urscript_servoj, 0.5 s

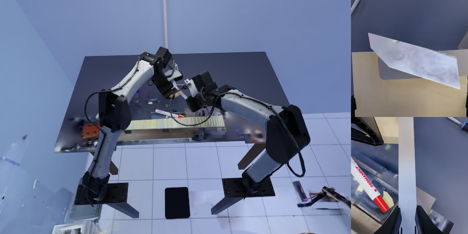R joints 32 92 67 -28 0 -1, 357 -84 145, 51 33 -79, 55 -84 1, 15. L joints -30 138 137 -72 9 29, 451 22 121, 18 -27 -95, -86 -51 -2, 89. Camera -173 10 838, 55 -2 -84, -4 -100 0
servoj([0.5626, 1.5997, 1.1703, -0.4888, -0.0035, -0.0171]) # right
rq_move(216) # right
servoj([-0.5215, 2.4116, 2.3903, -1.2495, 0.1497, 0.4989]) # left
rq_move(25) # left

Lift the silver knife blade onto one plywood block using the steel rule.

rq_move(229) # right
servoj([-0.5240, 2.4249, 2.3901, -1.2360, 0.1642, 0.4915]) # left
rq_move(62) # left
